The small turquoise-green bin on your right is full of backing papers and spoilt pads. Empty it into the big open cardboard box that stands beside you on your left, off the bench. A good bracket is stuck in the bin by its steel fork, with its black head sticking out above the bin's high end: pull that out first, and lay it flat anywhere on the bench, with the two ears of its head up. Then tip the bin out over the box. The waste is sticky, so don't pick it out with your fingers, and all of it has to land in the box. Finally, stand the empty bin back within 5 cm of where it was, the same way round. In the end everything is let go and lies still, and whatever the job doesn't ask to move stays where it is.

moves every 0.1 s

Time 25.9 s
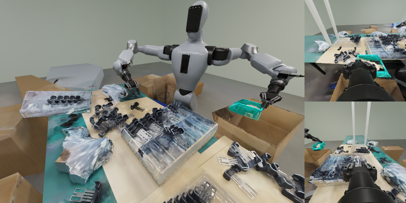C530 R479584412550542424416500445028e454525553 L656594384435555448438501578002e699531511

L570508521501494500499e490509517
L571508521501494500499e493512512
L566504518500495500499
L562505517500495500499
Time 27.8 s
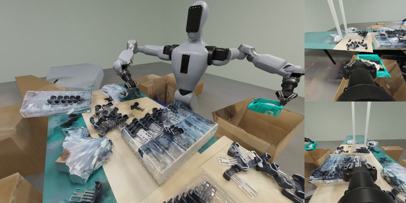C530 R479584412550542424416500445028e454525553 L701600398445558440430507571002e694533518

L495505498492500483499
L490504498490501480499
L489504497490502478499
L488503497491503478499
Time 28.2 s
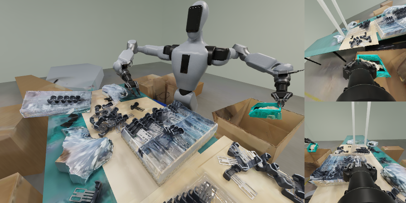C530 R479584412550542424416500445028e454525553 L701603397464564432437538568002e687533527

L487503496491504478499
L488503497492504478499
L487504498493504478499
L487503497493504478499e484494514
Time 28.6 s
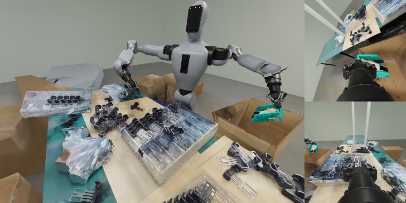C530 R479584412550542424416500445028e454525553 L699604395484565426458564565002e680535534

L487503497493504478499e486491512
L488504500495504477499
L488503500496504477499
L488502498496504476499e492490506
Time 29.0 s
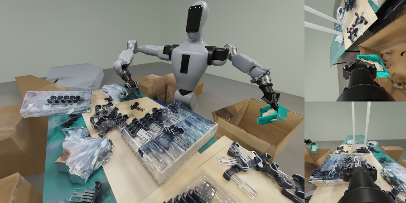C530 R479584412550542424416500445028e454525553 L697606395503561421488579561002e674533539

L488501498495504476499e497484502
L487503501497505475499
L487503501498504475499
L487501500498502474499e513485489
